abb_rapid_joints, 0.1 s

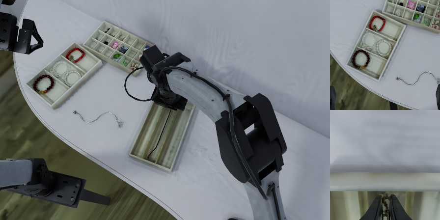R joints 47 131 104 -59 7 55, 326 13 25, 15 -3 -99, -13 -99 1, 10. L joints 14 77 97 -83 5 11, 275 362 302, 46 2 -89, 3 -100 -1, 98. Camera -5 -43 736, 39 9 -92, 23 -97 0
T_ROB_R: MoveAbsJ [47.2,130.9,104.5,-59.1,7.1,54.6], vmax, fine, tool0;
T_ROB_R: g_MoveTo 9.9;
T_ROB_L: MoveAbsJ [13.8,77.4,97.3,-83.3,5.2,11.3], vmax, fine, tool0;
T_ROB_L: g_MoveTo 98.2;

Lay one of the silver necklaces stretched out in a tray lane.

T_ROB_R: MoveAbsJ [47.3,131.0,104.5,-59.0,7.1,54.5], vmax, fine, tool0;
T_ROB_R: g_MoveTo 0.0;
